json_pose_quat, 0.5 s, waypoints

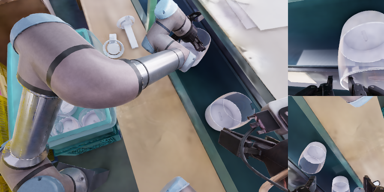R 256 -193 415, 48 -1 -88, -2 100 -2, 88. L 741 -166 172, 24 -71 -66, 91 40 -10, 32. Camera 150 31 740, 41 3 -91, 22 -97 6
{"right": {"position": [0.256, -0.193, 0.415], "rotation": [0.245, -0.012, 0.969, -0.007], "gripper": 0.088}, "left": {"position": [0.741, -0.166, 0.172], "rotation": [0.316, 0.482, 0.774, -0.262], "gripper": 0.032}}

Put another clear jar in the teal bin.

{"left": {"position": [0.745, -0.182, 0.156], "rotation": [0.316, 0.481, 0.775, -0.262]}}
